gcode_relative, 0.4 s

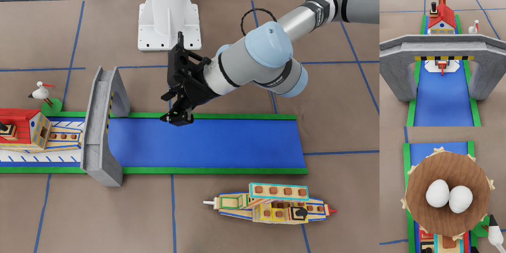R 501 -491 253, -1 1 -100, -100 9 1, 57. L 538 -24 246, -6 -63 -78, -100 9 0, 58. Camera 845 -9 791, -42 7 -91, 8 100 5

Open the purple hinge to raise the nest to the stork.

T1 G91 G1 X0.1 Y-0.3 Z66.4 A0.0 B0.0 C0.0 S57.4
T2 G91 G1 X0.0 Y0.0 Z0.0 A0.0 B0.0 C0.0 S58.0
